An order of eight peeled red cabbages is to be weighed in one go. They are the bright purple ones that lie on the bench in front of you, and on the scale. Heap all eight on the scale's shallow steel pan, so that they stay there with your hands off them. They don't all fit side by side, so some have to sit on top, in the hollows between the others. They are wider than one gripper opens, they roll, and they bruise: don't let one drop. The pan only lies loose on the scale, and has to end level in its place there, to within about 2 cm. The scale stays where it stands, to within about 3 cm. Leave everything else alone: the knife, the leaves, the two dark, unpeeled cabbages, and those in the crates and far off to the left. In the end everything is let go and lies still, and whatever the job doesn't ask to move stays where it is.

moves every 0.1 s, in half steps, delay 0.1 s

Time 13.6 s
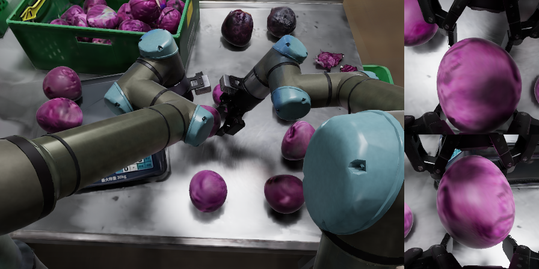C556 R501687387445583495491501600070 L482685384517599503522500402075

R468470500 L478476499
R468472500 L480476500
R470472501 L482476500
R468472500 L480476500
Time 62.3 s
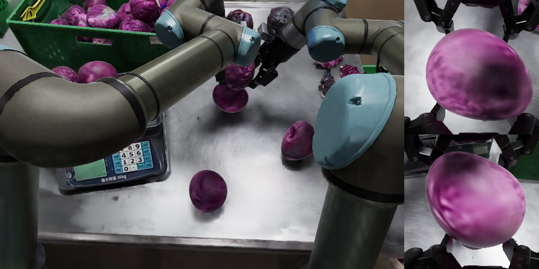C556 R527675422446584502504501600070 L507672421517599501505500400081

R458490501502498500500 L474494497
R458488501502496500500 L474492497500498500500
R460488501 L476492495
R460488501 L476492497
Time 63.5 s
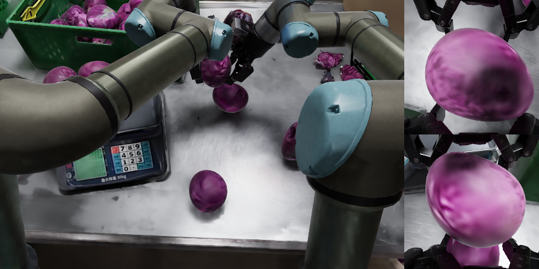C556 R509673423446584500501500600070 L489670421517599502509500400081

R460490499 L476492497500498498500
R460490499502498502500 L476494497
R460490501 L476492497
R460490501502496502500 L476492497
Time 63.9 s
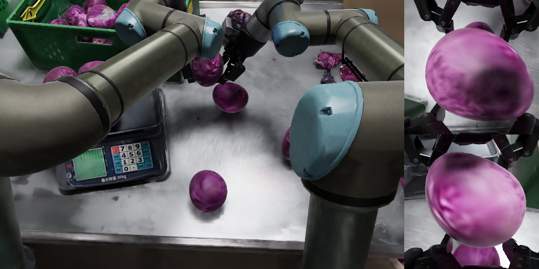C556 R503672423446584499499500600070 L483669421517599502510500401081

R460490501 L474492497500498498500
R460490501 L474494497
R460490501500496500500 L474494497
R460488501 L474494499
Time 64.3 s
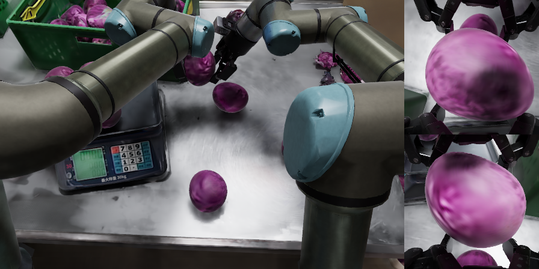C556 R498671424446584499498500600070 L477668421517599502512500401081

R462490500 L476494497498498500500
R462490500 L476494497
R462490502502498502500 L476492497
R460490501 L476492499
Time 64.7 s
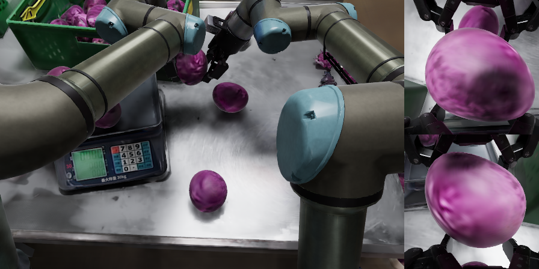C556 R492670424446584498497501600070 L472668421516599502513500401081

R460490499502496502500 L474494497
R460490501 L474494497500498498500
R460490499 L474492497
R460490499 L474492499
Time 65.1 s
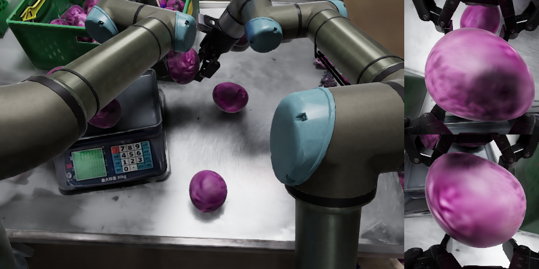C556 R486669424446584497495500600070 L466667421516599502514500401081

R462490500500498502500 L476492499
R462490502 L476494499
R462490500 L476494497
R460490499 L474494497500500498500
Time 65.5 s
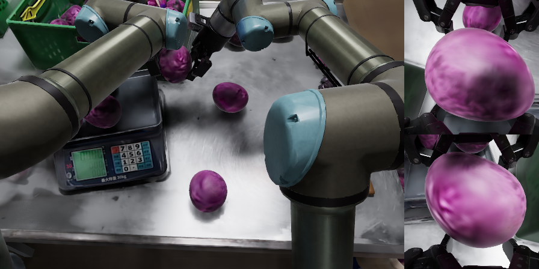C556 R480669424446584497495501600070 L460666421516599502514500401081

R460490499502498500500 L474492497
R460490499 L474494499
R460490499 L474494497
R460490499500498502500 L474494499500498498500
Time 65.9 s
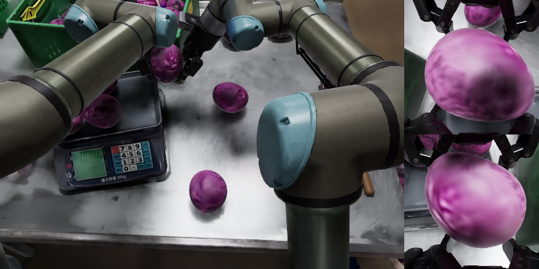C556 R474668424446584497494500600070 L454665421517599502515500401081

R462490500 L476492497
R462492500 L478494499
R462492500 L476494497
R460490499 L474494499
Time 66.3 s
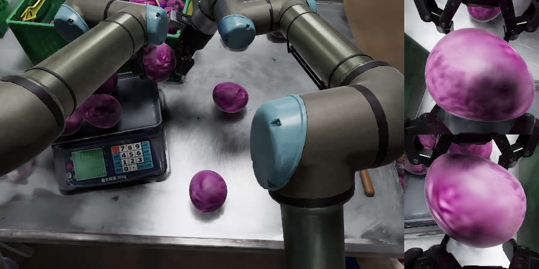C556 R468667425446584496494501600070 L448665421517599503516500401081

R462490500 L474492499
R462490500 L474494499
R462490500 L476492499
R462490500 L476492499
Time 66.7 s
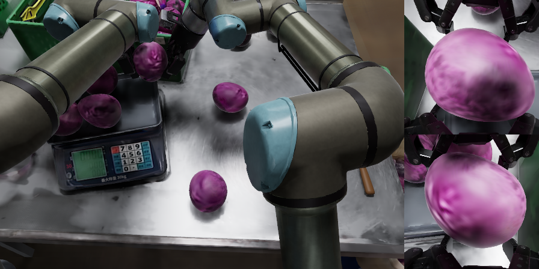C556 R462666425446584496494501600070 L442664422517599503516500401081

R464490500 L476492499
R462494500 L476496499
R462496500 L476498499
R464498500 L476500499
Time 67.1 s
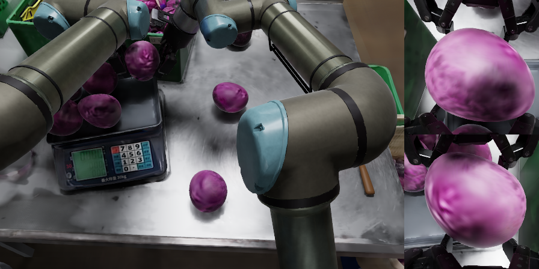C556 R456666425446584496494501600070 L436663422517599503516500401081

R470506499 L484510498
R476516499 L490520499
R484526498 L498532498
R488528499 L502534498
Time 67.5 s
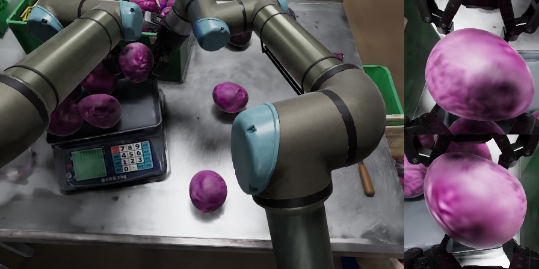C556 R453669425446584496494501600070 L433666422517599503516500401081

R492528497 L504534498
R494524499 L506528499
R494522497 L506526497
R494516499 L506522499
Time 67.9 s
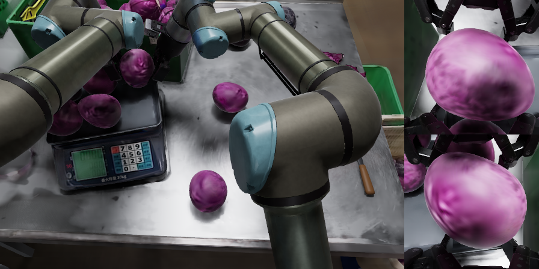C556 R453674425446584496494501600070 L433671422517599503516500401081

R494514499 L506520499
R496510500 L506516499
R496508500 L506512499
R504504502 L498510496
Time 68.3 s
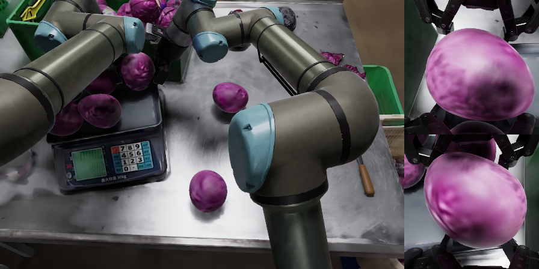C556 R453677425446584496494501600070 L433674422517598503516500401081

R509502505 L492508497
R513500506 L489504495
R515498506 L488500497
R516486504 L488490497
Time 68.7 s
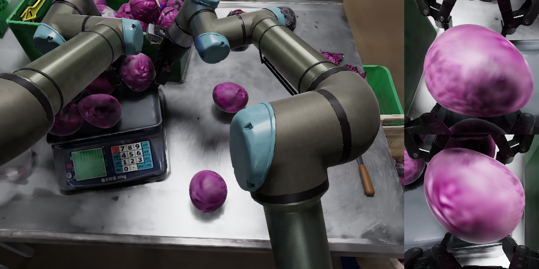C556 R454678426446584496493501600069 L431675421517598503516500401081

R520476502 L486480496
R516474502 L490476499
R510470503 L494474499
R504468502 L498470500
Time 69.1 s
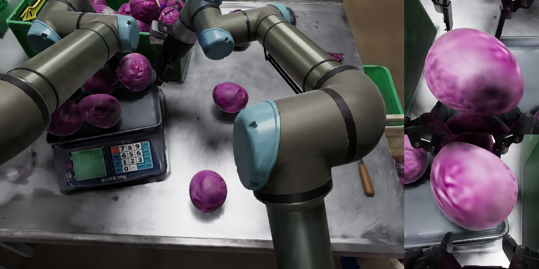C556 R457675426446584496493501600069 L429672421517598502516500401081

R502460502 L498464500
R502460500 L498462500
R502458500 L498462500
R502460500 L498462500
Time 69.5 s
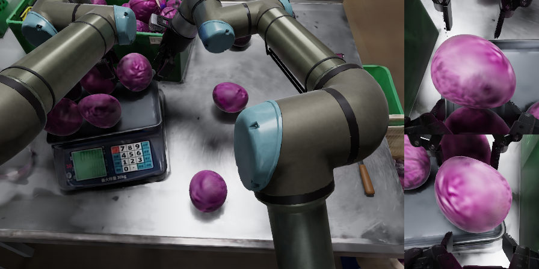C556 R457669426446584496493501600069 L429666421517598502516500401081

R502462502 L500466500
R502462500 L500466500
R502460500 L500464500
R502458500 L500462500
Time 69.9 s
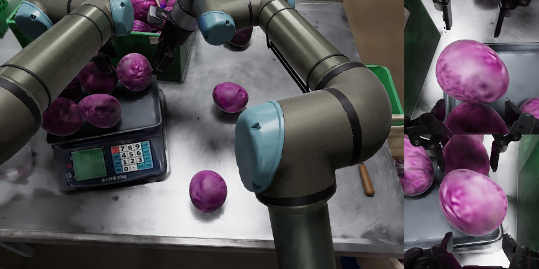C556 R457663426446584496493501600069 L429661421517598502516500401081

R500460502 L500462500
R500460500 L500464500
R502460500 L500464500
R502458500 L500464500
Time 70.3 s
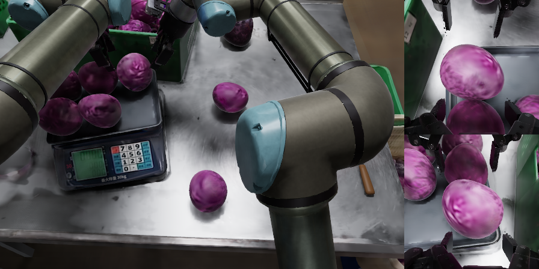C556 R457657426446584496493501600069 L429655421517598502516500401081

R502462500 L500464500
R502462500 L500464502
R502462500 L500464500
R500460500 L500466500
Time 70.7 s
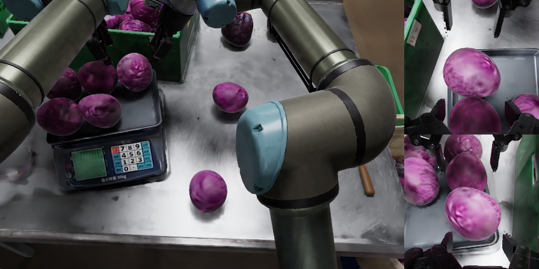C556 R457651426446584496493501600069 L429649421517598502516500401081

R500474500 L500478500
R502486500 L500488500
R502492500
R502492500
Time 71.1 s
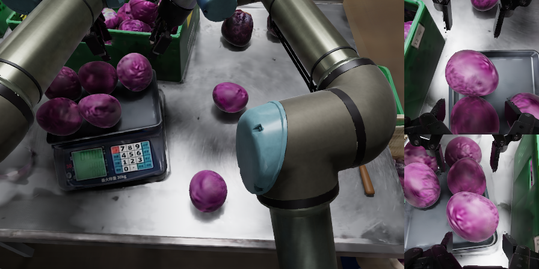C556 R457649426446584496493501600069 L429646421517598503516500401081

R502492500
R502494500
R500496500
hold
hold
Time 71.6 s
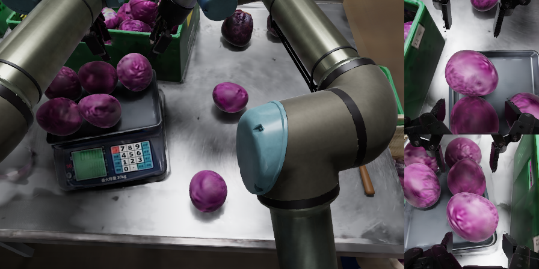C556 R457648426446584496493501600069 L429646421517598503516500401081

hold
R510500501
R535502508502502500500
R573508514500506500500
R613514519500512498500
R647518517500516498500
R676522510500518498500
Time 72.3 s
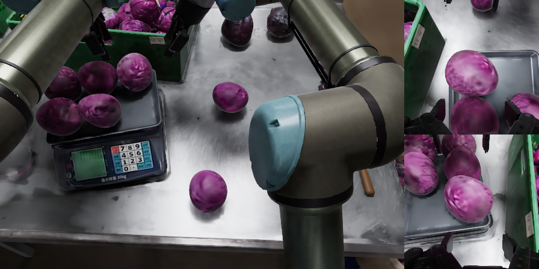C556 R475650429446584500500500600069 L429646421517598503516500401081

R698528496500520498500
R712534480500522498500
R720540461500526498500
R720546441500526498500
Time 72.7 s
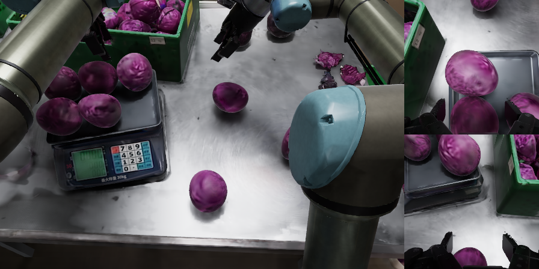C556 R512655426447585507514500599069 L429646421517598503516500401081

R713550418500526498500
R699556400500526498500
R678558385498526498500
R655562377498526498500
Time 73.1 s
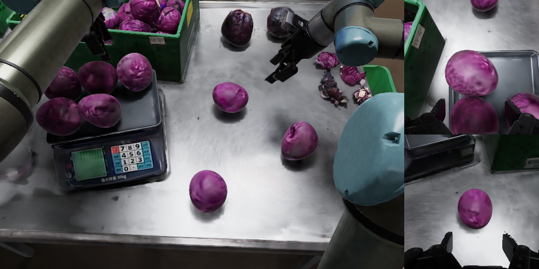C556 R549665409450585516530500595069 L429646421517598503516500401081

R631562372498524500500
R607560375500524500500
R584556383500520500500
R562550396500518498500
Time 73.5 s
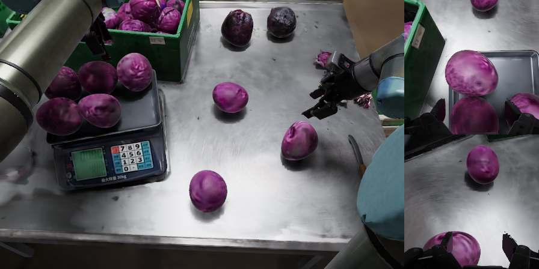C556 R570676387453585523544500590069 L429646421517598503516500401081

R546542415500514500500
R530534435500510500500
R517520460500506500500
R506510483
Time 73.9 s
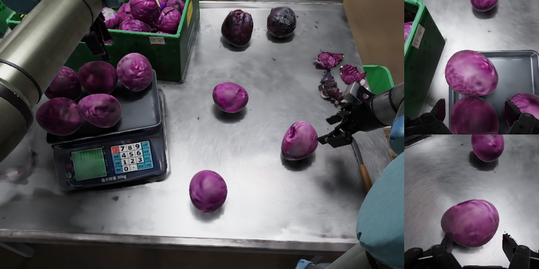C556 R577682374455586526550500586069 L429646421517598503516500401081

R502504496
hold
hold
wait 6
L520506504500504500500
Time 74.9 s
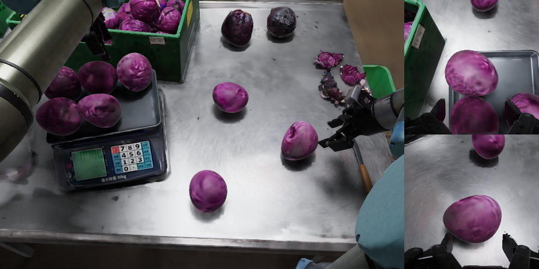C556 R577682373456586526551500586069 L429646421517598503516500401081

L575520511500512500500
L655542514500524500500
L733566508500536500500
L787582487500544502500
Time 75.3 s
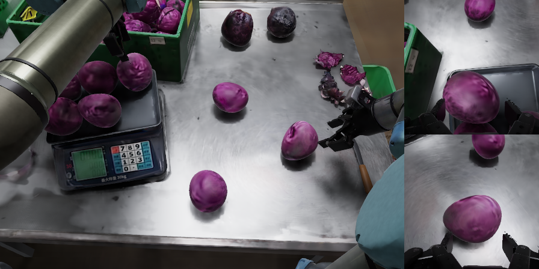C556 R577682373456586526551500586069 L452651423518598501503500400081

L697560484500530502500
L714564462498532502500
L747576434498540500500
L723566437498536500500
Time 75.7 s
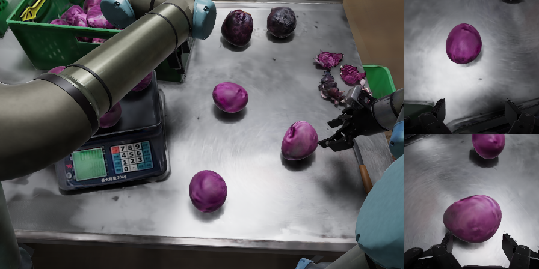C556 R577682373456586526551500586069 L497664416517598496479500402081

L705564419500534500500
L707568397500534500500
L684560406500530500500
L643552412500524500500
